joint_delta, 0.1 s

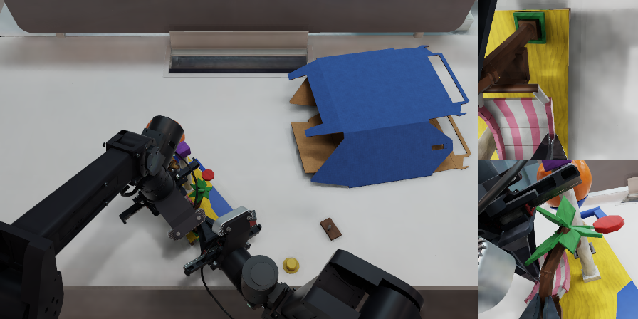R joints 53 128 49 79 14 17, 353 92 91, 78 63 -1, 59 -74 -31, 7. L joints -21 113 91 -56 -1 122, 397 159 72, 15 -6 -99, -61 78 -13, 3. Camera -3 10 867, 53 1 -85, 1 -100 -1

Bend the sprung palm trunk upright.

L498505509493500497497
